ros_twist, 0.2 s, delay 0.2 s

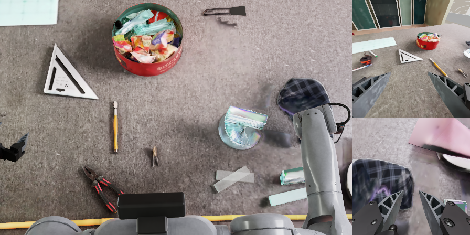R 354 -493 40, 7 -33 -94, -99 -15 -2, 33. L 355 397 217, 75 -31 -58, -38 -92 0, 83. Camera -66 -34 1376, 36 -1 -93, -3 -100 0

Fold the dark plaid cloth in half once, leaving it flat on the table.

right_twist: {linear: {x: -0.002, y: -0.002, z: -0.019}, angular: {x: 0.00, y: 0.00, z: 0.00}}
right_gripper: {position: 0.032}
left_twist: {linear: {x: 0.000, y: 0.000, z: 0.000}, angular: {x: 0.00, y: 0.00, z: 0.00}}
left_gripper: {position: 0.083}
